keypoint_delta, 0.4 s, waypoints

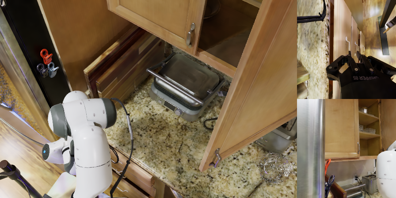R -240 1558 613, 58 79 20, -51 54 -67, 26. Camera 1480, 0 85 53, 100 0 0

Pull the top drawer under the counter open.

R527531516503494509500501503
